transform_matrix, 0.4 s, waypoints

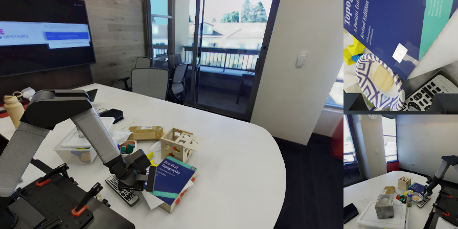R 354 -101 66, 49 20 -85, -79 -32 -53, 31. Camera -14 -529 654, 79 43 -44, 48 -88 0
matrix: 0.375 -0.789 0.487 0.354 -0.927 -0.316 0.202 -0.101 -0.006 -0.527 -0.850 0.066; gripper: 0.031

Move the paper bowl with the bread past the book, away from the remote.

matrix: 0.394 -0.784 0.479 0.372 -0.919 -0.331 0.215 -0.097 -0.010 -0.525 -0.851 0.050
